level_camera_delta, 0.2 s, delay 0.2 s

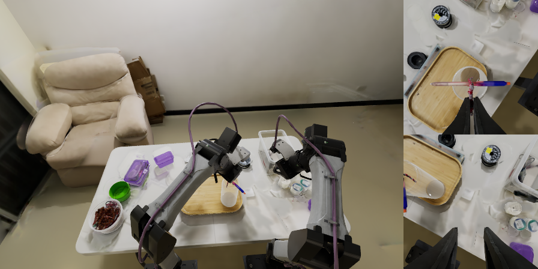R 279 590 386, -25 89 38, 85 1 52, 28. L 97 601 382, 36 89 28, 63 -1 -78, 3. Camera 893, -2 71 70, 100 3 0

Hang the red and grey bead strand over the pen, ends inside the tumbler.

R500500500500500500499 L501543502495500506497
